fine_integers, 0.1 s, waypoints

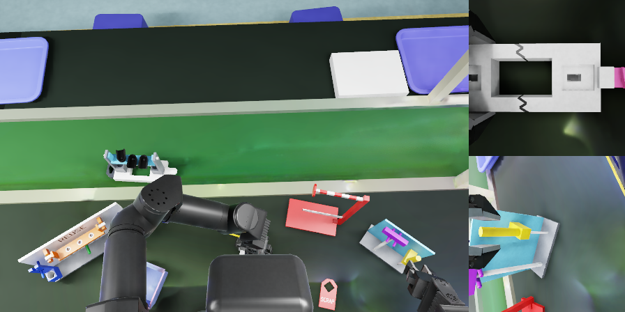R 182 -474 167, 56 -17 -81, 30 95 0, 33. L 253 -18 0, -8 2 -100, 26 96 -1, 80. Camera 76 23 1252, 38 2 -92, 1 -100 -2
18179,-47443,16720,3898,24922,-1196,3349,25331,-1782,-12,-4091,-30312,-89,8013

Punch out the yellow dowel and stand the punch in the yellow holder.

17077,-47269,18173,3899,24957,-1227,3360,24945,-1400,-518,-4132,-30278,-213,3863
